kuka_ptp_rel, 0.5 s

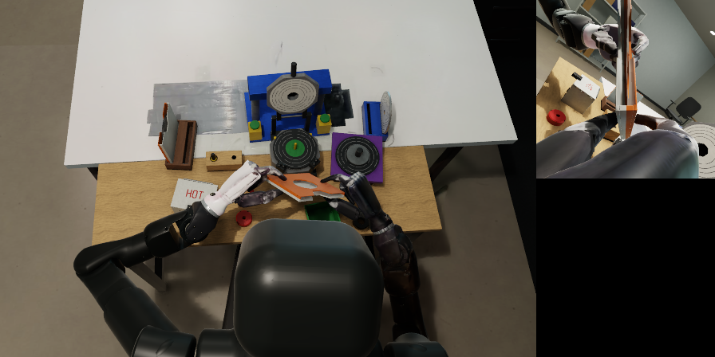R joints -12 -15 5 -21 -15 -5 17, 394 -71 204, 21 98 -2, 75 -14 65, 12, tips -19 89 180, -20 122 189, -27 87 128, -44 92 126, -64 97 121. L joints -39 43 -53 -25 -11 1 23, 369 20 249, -5 -98 -17, 74 -15 65, 23, tips -2 104 163, -4 152 168, 13 111 115, 30 104 112, 46 110 111. Camera -16 42 1180, 40 1 -92, 5 -100 1

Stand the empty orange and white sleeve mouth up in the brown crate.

R: PTP_REL {A1 -8.51, A2 -15.07, A3 3.41, A4 9.20, A5 1.73, A6 -10.29, A7 12.75}
R: GRIP(0.0)
L: PTP_REL {A1 1.57, A2 5.97, A3 1.86, A4 0.31, A5 -2.83, A6 -5.82, A7 -1.23}
L: GRIP(28.8)
L: SET_thumb({thumb_x 0.0, thumb_y -1.0, thumb_z 0.3})
